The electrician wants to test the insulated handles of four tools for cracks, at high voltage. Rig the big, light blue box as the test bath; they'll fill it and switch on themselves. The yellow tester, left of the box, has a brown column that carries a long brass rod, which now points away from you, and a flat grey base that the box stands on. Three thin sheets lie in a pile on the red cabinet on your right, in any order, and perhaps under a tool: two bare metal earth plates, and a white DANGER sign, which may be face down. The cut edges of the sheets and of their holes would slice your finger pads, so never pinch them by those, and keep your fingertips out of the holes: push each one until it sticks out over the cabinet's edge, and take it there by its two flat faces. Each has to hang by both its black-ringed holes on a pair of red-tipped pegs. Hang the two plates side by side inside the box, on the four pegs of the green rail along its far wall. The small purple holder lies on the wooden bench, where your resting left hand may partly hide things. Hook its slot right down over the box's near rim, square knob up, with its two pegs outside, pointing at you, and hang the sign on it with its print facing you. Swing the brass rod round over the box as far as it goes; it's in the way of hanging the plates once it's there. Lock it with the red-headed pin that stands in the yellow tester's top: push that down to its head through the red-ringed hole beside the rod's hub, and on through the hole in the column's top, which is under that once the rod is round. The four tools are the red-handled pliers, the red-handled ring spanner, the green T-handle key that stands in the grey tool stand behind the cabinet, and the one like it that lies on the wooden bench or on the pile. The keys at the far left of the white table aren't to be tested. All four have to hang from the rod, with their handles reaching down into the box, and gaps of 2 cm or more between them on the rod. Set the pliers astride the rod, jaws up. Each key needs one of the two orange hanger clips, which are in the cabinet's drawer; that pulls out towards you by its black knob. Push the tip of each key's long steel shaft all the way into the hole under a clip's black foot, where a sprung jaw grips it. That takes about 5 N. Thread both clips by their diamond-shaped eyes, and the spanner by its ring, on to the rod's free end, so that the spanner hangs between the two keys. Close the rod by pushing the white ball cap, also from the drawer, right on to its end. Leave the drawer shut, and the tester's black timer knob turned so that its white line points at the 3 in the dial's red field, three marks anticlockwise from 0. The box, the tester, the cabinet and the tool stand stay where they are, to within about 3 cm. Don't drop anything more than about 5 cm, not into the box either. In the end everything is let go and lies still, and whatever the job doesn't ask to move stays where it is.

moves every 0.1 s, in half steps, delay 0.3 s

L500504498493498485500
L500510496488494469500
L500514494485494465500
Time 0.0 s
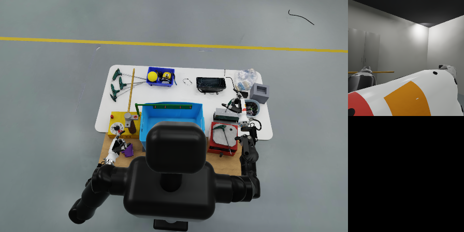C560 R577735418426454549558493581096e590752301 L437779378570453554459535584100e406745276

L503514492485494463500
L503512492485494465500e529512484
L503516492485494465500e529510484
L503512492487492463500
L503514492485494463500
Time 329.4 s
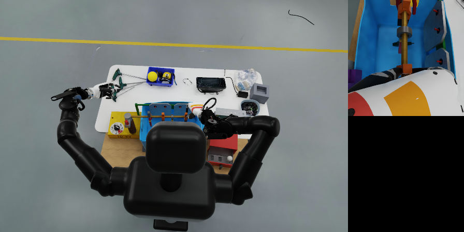C560 R520751399439578508500490599013e586672340 L428737432598501520483553583030e395696342

R490500499e470478502
R490498497
R488500495
R486500493
R490500495
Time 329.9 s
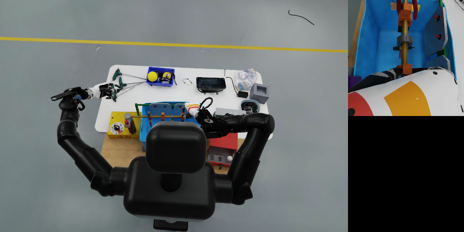C560 R516751399438578507499490599013e580669341 L428737432598501520483553583030e395696342

R494500498e482488499
Re484488499
hold
hold
hold
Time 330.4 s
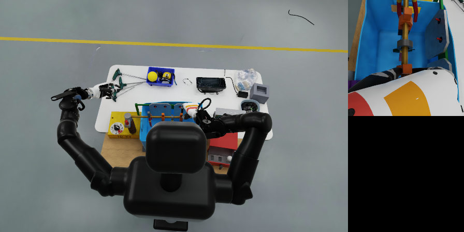C560 R514751398438578507499490599013e578668342 L428737432598501520483553583030e395696342

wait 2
R502498500500500500522
R504494500500500500522
R504492500500500500520
R504494500500500500514
R524478496500500500508e510472477
R545460491e531460458
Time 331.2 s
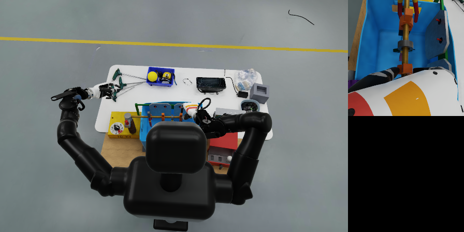C560 R514750398438578507498490599024e578666341 L428737432598501520483553583030e395696342

R555478484500494496500
R558508474496490494500
R560524468492490493500
R558524468494488494500
R559526466494488494500
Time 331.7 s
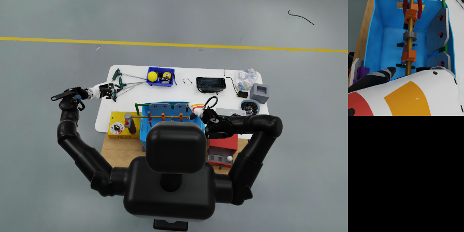C560 R523747394440580504494491599032e584662334 L428737432598501520483553583030e395696342

R559528466494490494500
R538516481496496498500
R536516479498496498506e534514478
R546524469498490494506e540516473
R557534462494492496500
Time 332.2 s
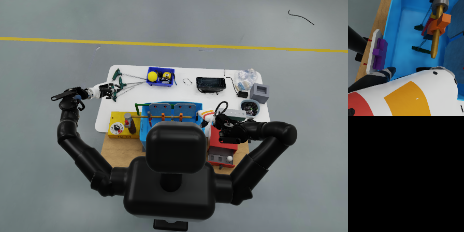C560 R537753386445583493483496598032e594663328 L428737432598501520483553583030e395696342

R536520477
R536522475498500496500
R545530465500496494500
R551536462500496496500
R532522476
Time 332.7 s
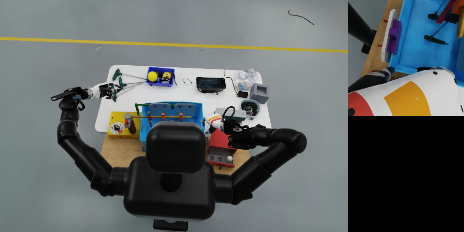C560 R547759379449585488476499597035e601665322 L428737432598501520483553583030e395696342

R530524474500502496505
R539532467504500494505
R549540457502502494500e535532466
R532526472e530528470
R532528476502504494500
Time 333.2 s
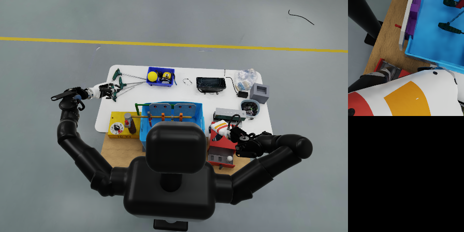C560 R556766371454588489472498596037e606668317 L428737432598501520483553583030e395696342

R540538473505500488500
R547544465503500488500
R546546471503500484505e519532485
R550550476503500480505e519538491
R546548477503500482500
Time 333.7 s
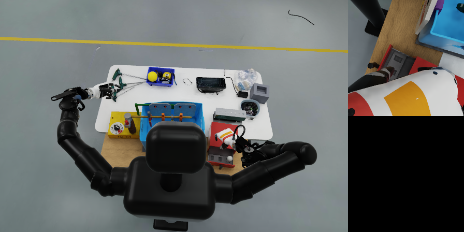C560 R566775364461592492471496596038e611674313 L428737432598501520483553583030e395696342

R546550479504500478500
R543550481504498476500e507540511
R538548481502498478500e512542499
R527530486499502488500
R521524488499500490505
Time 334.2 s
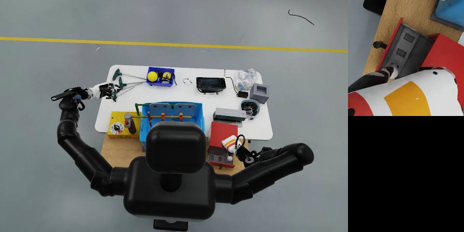C560 R577786359479598497468496595040e614681315 L428737432598501520483553583030e395696342

R521524493503498488505
R521524491501498488500e516532475
R519520489501500490500
R519518489501502492500
R517516491500502494500
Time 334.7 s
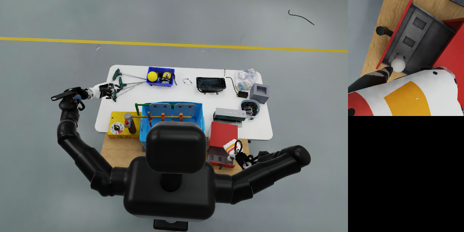C560 R583793357491600499466498594042e615689314 L428737432598501520483553583030e395696342

R517514493500502494500
R517514493500502494500
R515512493500502494500
R513510493
R508506495
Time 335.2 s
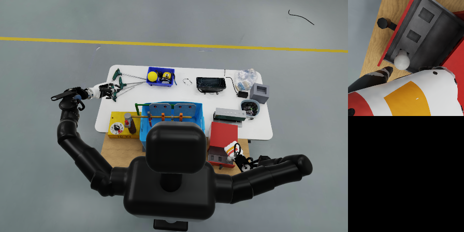C560 R586797356497600500465499594042e618695308 L428737432598501520483553583030e395696342

R506502498
hold
hold
hold
hold
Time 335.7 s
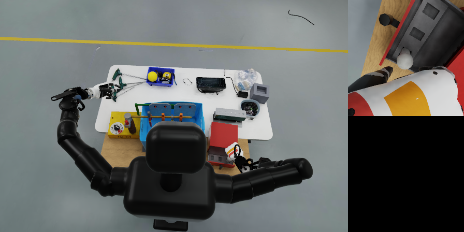C560 R588798355499600500466500594042e619697306 L428737432598501520483553583030e395696342

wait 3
R500516500
R502532500
R498540494
R498540496498498500500
R498526496498498500487
R496510498498500500487
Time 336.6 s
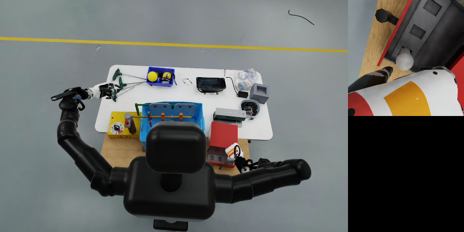C560 R589802356500600501466499594042e619700306 L428737432598501520483553583030e395696342

R494504498498500500462
R496506498500500500466e503512484
R496504498500500500476e503510484
R497506492498500502476
R496504494496498502476
